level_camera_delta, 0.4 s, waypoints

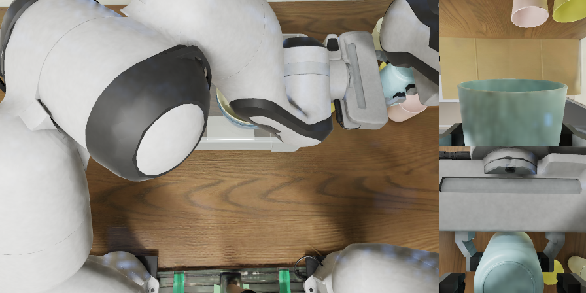R 357 596 358, 0 100 0, -4 0 100, 78. L 353 638 357, 100 0 3, -3 0 100, 68. Camera 891, 1 95 32, 100 -1 0

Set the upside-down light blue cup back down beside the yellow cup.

R500504499498500500485 L500500500500500500495
